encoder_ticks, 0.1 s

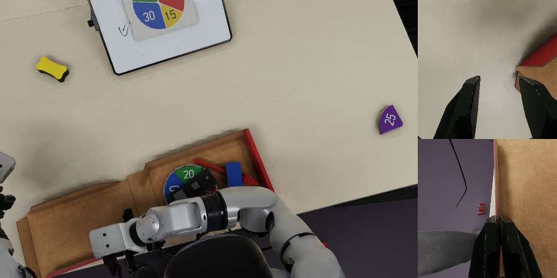R joints -61 -1 62 1 43 58 11, 164 186 42, -8 74 -67, 100 7 -4, 2. L joints -80 70 -82 49 -32 30 -66, 319 356 87, 20 -4 -98, -65 -75 -10, 35. Camera 63 10 929, 29 -8 -95, -27 -96 0
1353,2033,2759,2059,2540,2709,2170,2,1138,2840,1115,2603,1688,2392,1298,35

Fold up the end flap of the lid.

1355,2032,2766,2054,2535,2705,2173,0,1234,3004,1236,2344,1447,2610,1544,35
